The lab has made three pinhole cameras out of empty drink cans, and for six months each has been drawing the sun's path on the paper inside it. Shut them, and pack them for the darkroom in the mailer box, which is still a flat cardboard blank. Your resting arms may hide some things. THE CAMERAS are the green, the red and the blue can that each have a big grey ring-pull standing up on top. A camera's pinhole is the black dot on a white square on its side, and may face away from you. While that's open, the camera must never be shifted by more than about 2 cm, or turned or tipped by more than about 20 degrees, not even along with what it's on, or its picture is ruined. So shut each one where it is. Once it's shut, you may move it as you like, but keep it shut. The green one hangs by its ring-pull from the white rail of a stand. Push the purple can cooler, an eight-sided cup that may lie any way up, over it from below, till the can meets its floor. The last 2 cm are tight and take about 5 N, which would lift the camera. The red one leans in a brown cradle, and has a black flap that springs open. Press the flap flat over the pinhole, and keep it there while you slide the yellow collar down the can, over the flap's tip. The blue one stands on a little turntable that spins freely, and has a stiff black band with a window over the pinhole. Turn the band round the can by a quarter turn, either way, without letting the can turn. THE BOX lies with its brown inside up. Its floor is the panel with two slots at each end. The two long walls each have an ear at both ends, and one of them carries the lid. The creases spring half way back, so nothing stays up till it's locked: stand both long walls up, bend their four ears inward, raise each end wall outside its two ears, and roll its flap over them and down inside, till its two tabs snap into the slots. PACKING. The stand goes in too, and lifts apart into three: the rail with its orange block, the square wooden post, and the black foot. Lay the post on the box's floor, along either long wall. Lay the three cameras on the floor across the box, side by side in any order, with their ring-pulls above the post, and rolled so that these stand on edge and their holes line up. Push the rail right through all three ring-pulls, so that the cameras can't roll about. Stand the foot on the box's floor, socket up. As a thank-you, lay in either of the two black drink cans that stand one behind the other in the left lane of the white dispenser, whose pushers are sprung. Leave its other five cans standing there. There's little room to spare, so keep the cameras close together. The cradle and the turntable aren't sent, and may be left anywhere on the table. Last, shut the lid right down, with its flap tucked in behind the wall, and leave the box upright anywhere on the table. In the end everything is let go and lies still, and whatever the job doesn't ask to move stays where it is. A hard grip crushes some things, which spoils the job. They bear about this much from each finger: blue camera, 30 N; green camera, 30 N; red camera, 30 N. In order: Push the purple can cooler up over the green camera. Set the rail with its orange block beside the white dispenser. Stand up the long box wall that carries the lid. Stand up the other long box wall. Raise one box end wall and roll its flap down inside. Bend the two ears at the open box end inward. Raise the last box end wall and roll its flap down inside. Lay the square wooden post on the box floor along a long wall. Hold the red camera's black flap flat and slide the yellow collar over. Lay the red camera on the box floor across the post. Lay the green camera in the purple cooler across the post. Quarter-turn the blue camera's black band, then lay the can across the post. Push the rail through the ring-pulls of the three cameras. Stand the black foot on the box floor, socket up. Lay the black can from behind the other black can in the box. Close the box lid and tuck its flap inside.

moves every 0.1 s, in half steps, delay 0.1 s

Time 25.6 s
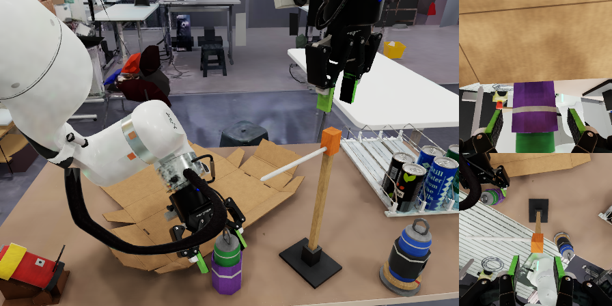C531 R543554366501600500582500558050e615508275 L498626356547568444577499563085e427514303

R502540500 L466446535
R502536500 L470452533
R500536500 L469454531
R500532498 L457458530
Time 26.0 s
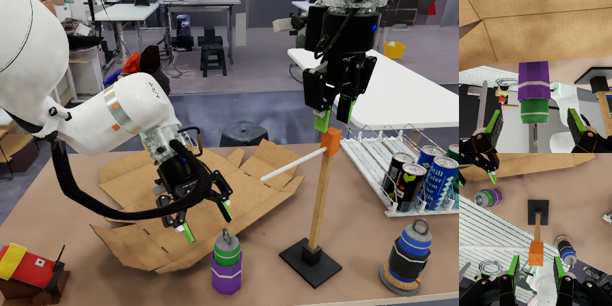C531 R543562366501600500582500558050e615508274 L492615364547568443578499563085e423513303

R500528498 L451464529
R500524498 L451468529
R498516500 L449468529
R500504498 L447472527
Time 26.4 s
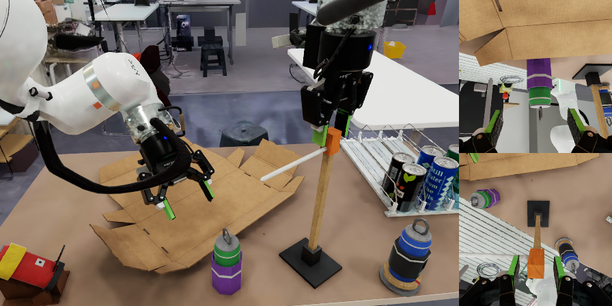C531 R543567366501600500582500558050e616509273 L480607371547568443577499563085e420513304

L447476527
L468486517
L477490512
L477490512
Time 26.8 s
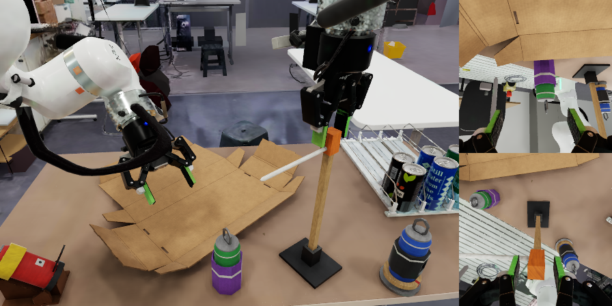C531 R543567366501600500582500558050e616509273 L474604374547568443578499563085e419513305

L470486515
L475488511
L485494509
L487496507
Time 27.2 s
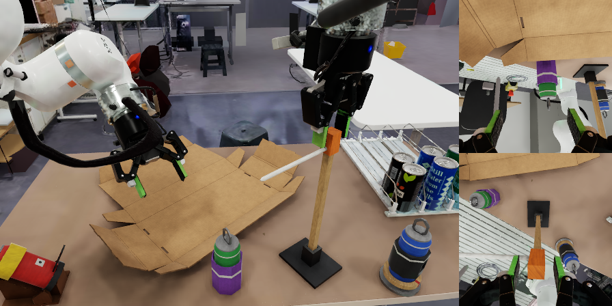C531 R543567366501600500582500558050e616509273 L469602377547568443578499563085e418513306

L485494507
L485494507
L485494507
L487496507
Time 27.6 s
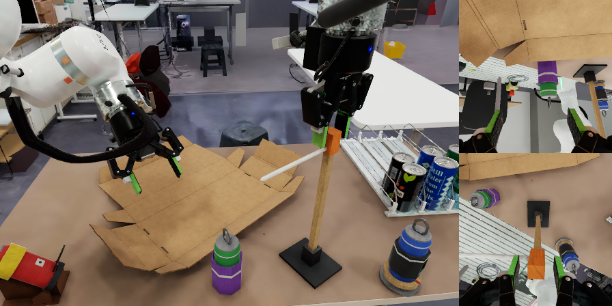C531 R543567366501600500582500558050e616509273 L467600378547568443577499563085e418513306

L492498503
hold
hold
hold
